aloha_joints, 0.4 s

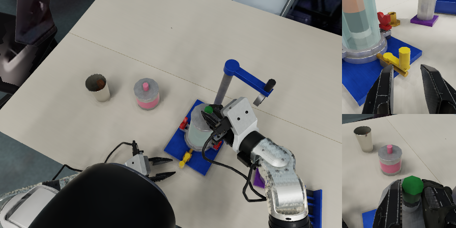R joints -58 -42 19 -12 49 51 34, 326 8 200, 32 88 -34, 94 -33 1, 19. L joints 10 44 -30 -28 -17 -6 -6, 205 35 52, 68 -71 -17, -73 -69 0, 27. Camera 92 -37 697, 34 21 -92, 52 -85 0
[0.169, 0.766, -0.531, -0.493, -0.303, -0.099, -0.096, 0.33, -1.016, -0.742, 0.323, -0.204, 0.863, 0.882, 0.592, 0.23]

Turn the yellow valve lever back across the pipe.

[0.169, 0.766, -0.531, -0.493, -0.303, -0.099, -0.096, 0.33, -1.024, -0.741, 0.329, -0.203, 0.858, 0.893, 0.597, 0.45]
